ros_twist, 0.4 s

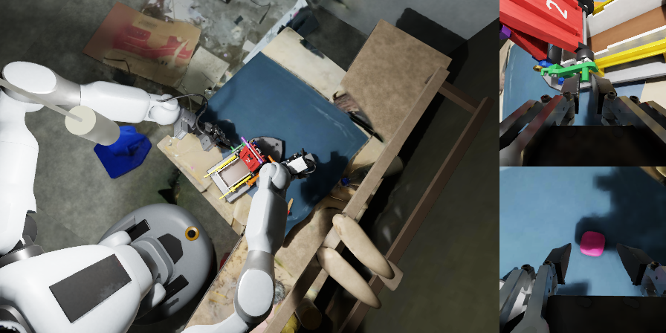R 745 -55 38, 58 -9 -81, -16 -99 -1, 60. L 531 176 72, 39 -70 -60, -83 1 -56, 17. Camera 463 -40 1087, 8 11 -99, 81 -59 0

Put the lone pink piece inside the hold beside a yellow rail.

right_twist: {linear: {x: 0.006, y: -0.002, z: -0.026}, angular: {x: -0.02, y: 0.00, z: -0.02}}
right_gripper: {position: 0.060}
left_twist: {linear: {x: 0.000, y: 0.000, z: 0.000}, angular: {x: 0.00, y: 0.00, z: 0.00}}
left_gripper: {position: 0.017}
